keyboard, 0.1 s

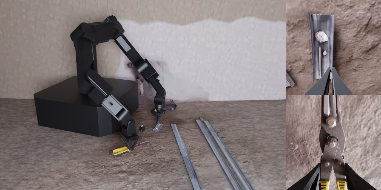R -75 809 1330, 5 100 4, 55 1 -83, 43. L 108 845 1741, -8 98 -15, -94 -3 35, 4. Camera 878, 0 34 94, 100 0 0

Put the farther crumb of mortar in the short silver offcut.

R> x43 L> x4
